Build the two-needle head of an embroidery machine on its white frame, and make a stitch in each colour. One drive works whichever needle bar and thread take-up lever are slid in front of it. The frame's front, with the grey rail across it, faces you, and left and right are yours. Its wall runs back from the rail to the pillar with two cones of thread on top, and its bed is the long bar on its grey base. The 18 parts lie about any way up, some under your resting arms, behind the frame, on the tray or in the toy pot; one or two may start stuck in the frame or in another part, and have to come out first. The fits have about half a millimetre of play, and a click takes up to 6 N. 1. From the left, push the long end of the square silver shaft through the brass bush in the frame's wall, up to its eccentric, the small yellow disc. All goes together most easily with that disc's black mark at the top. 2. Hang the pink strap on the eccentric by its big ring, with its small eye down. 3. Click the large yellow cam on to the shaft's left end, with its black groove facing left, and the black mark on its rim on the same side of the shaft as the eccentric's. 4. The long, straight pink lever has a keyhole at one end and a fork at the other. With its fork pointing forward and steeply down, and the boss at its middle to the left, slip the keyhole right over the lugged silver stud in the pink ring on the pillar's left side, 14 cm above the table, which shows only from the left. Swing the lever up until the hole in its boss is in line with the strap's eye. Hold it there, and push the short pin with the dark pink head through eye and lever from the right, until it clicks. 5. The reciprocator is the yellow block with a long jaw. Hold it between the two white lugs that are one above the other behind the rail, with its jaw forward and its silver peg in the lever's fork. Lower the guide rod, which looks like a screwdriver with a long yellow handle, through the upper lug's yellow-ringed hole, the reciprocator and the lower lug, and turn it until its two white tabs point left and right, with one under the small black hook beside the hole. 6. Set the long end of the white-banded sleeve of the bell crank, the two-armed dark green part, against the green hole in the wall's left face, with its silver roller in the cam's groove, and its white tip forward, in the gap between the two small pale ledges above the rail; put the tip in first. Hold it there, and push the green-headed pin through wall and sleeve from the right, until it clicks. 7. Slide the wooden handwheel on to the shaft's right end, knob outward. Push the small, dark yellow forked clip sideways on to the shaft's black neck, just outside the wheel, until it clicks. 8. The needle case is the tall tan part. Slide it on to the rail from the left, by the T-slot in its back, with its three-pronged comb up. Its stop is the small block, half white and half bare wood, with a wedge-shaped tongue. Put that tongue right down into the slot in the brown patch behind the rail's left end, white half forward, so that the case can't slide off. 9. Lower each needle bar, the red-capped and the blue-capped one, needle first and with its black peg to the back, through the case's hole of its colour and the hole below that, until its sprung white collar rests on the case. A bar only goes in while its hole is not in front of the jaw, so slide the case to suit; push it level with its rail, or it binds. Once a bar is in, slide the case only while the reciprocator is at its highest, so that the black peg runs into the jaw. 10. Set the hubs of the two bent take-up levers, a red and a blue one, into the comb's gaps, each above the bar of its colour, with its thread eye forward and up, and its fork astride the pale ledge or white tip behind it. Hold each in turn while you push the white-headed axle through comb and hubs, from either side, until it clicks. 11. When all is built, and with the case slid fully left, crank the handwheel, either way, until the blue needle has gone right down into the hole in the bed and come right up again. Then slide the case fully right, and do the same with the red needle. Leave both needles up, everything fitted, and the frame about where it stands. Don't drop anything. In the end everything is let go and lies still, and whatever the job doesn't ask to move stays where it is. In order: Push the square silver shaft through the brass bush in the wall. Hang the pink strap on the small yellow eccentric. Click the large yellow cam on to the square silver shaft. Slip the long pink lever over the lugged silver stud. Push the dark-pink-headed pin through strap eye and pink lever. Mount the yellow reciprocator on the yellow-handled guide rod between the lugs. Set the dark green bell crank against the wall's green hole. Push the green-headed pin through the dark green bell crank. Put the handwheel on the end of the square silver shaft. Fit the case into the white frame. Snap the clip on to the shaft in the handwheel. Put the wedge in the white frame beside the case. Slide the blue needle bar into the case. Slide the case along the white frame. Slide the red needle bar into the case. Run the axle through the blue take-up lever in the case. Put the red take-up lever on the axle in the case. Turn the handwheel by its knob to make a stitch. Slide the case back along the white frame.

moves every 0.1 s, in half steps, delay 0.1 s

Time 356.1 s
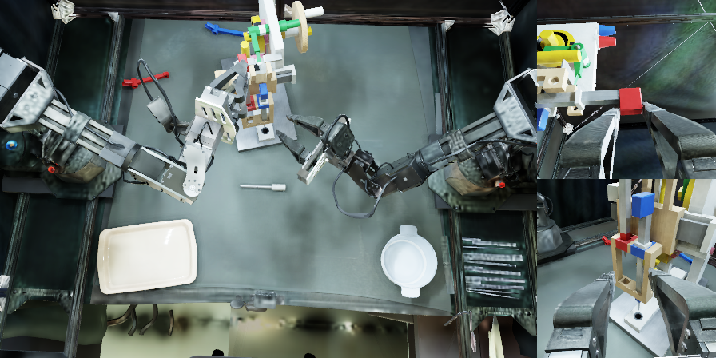C574 R505689332419508559559496581033 L489651341533501594500400501022

hold
L501496497
L499494498
L500496500
hold
L499494498
L499494498
L500496500
L501496497
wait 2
L499510498
L499522498
L500534500
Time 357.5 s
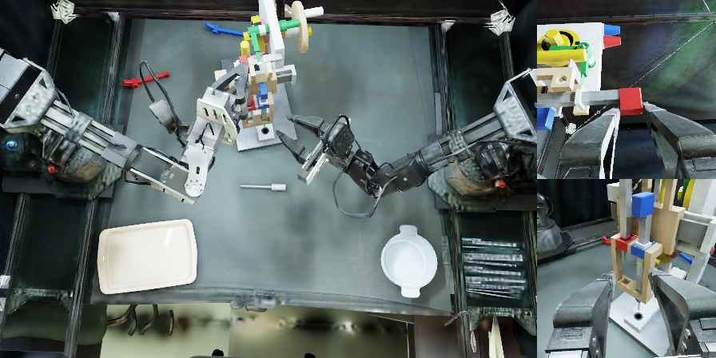C574 R505689332419507559559496581033 L489651342533501594500400502022

L500542500
L500548500
L500548500
L500548500
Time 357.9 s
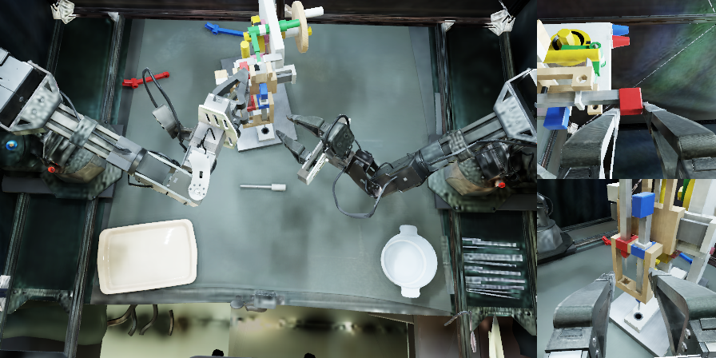C574 R505689332419507559559496581033 L489656342533501594499400501022

L499548498
L500548500501500502490
L500546500
L500536500
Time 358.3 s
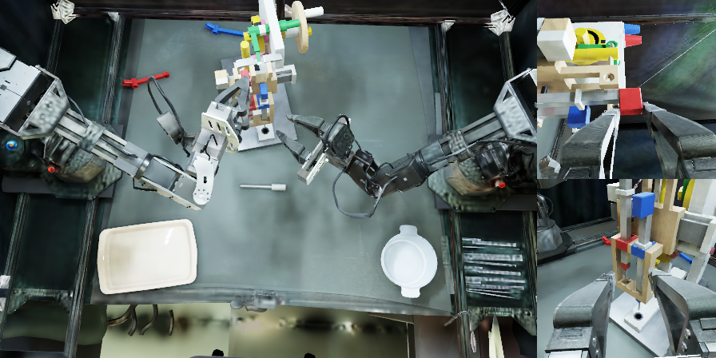C574 R505689332419507559559496581033 L489663341533501594499400501022

L498528501
L498526501
L498526501
L498526501
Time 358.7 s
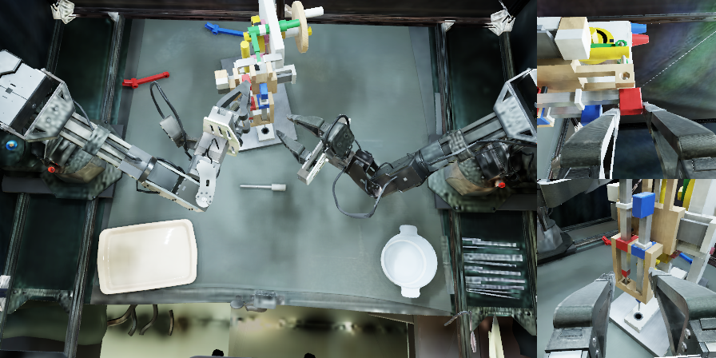C574 R505689332419507559559496581033 L489666341533500594499400501022

L498522501
L498520501
L498520501
L498524501
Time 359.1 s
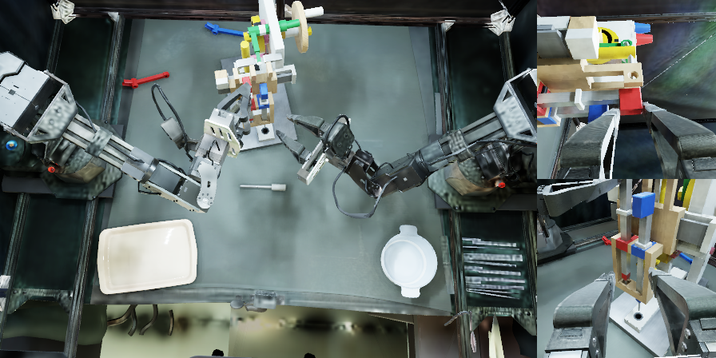C574 R505689332419507559559496581033 L489668341533500594499400501022

L498524501
L498524501
L498520501
L498514501
